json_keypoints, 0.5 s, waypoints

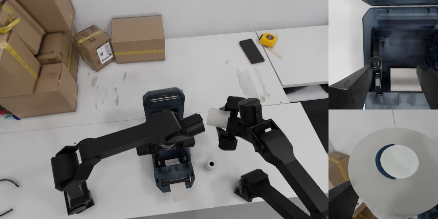R 239 -222 169, 66 27 -71, -75 18 -63, 64. L 152 -6 157, 19 5 -98, 12 -99 -3, 49. Camera -81 3 851, 48 -2 -88, -6 -100 -1
{"right": {"points": [160.7, -254.3, 253.9, 271.2, -229.9, 195.9, 207.7, -214.6, 142.5]}, "left": {"points": [129.4, -12.5, 275.1, 156.5, -40.4, 156.4, 148.1, 28.3, 158.5]}}

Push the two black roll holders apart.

{"right": {"points": [155.1, -248.3, 257.4, 257.3, -219.0, 191.7, 203.0, -206.9, 149.7]}, "left": {"points": [124.5, 11.5, 289.7, 151.5, -16.3, 170.9, 143.1, 53.0, 173.3]}}
